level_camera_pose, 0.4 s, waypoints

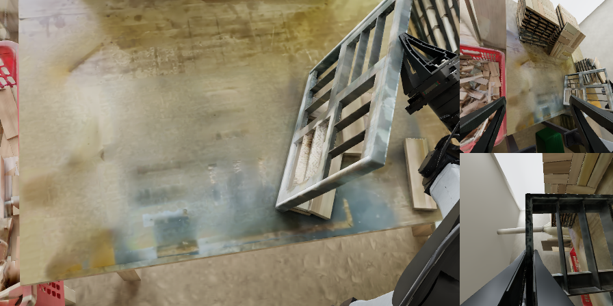R 302 554 415, -59 -12 80, -19 98 0, 12. L -314 499 271, 32 62 72, 87 -50 4, 98. Camera 852, 8 92 39, 100 -8 0
R576639354441488580481598500012 L421625318532562572587450504098

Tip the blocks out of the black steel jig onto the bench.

R582643356447487584478597501000
